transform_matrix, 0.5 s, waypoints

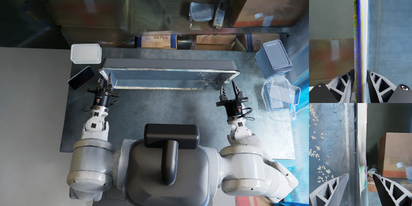R 420 -301 200, 97 21 11, 21 -98 3, 44. L 446 266 201, 98 -15 11, -15 -99 -3, 16. Camera -45 41 1361, 30 0 -96, 3 -100 1
right matrix: -0.117 0.208 0.971 0.420 0.010 -0.978 0.210 -0.301 0.993 0.034 0.113 0.200; gripper: 0.044
left matrix: -0.109 -0.149 0.983 0.446 -0.012 -0.988 -0.151 0.266 0.994 -0.028 0.106 0.201; gripper: 0.016

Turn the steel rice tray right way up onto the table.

right matrix: -0.111 0.196 0.974 0.459 0.010 -0.980 0.198 -0.296 0.994 0.031 0.107 0.202
left gripper: 0.000
